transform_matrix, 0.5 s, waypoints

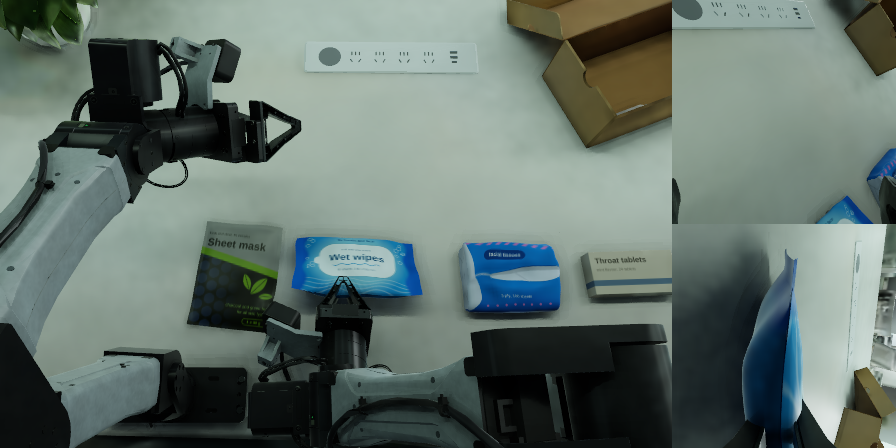R 136 3 51, 87 1 -49, 49 -6 87, 12. L 328 101 158, 44 -69 -57, -39 -72 57, 98. Camera 2 2 717, 32 1 -95, 0 -100 -1
right matrix: 0.023 0.492 0.870 0.136 0.998 -0.062 0.008 0.003 0.058 0.869 -0.492 0.051; gripper: 0.012
left matrix: 0.809 -0.393 0.437 0.328 0.023 -0.722 -0.692 0.101 0.587 0.570 -0.575 0.158; gripper: 0.098

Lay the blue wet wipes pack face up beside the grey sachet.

right matrix: 0.007 0.459 0.888 0.138 1.000 0.010 -0.013 -0.007 -0.015 0.888 -0.459 0.044; gripper: 0.000
left matrix: 0.806 -0.396 0.440 0.327 0.028 -0.716 -0.698 0.099 0.591 0.575 -0.566 0.159
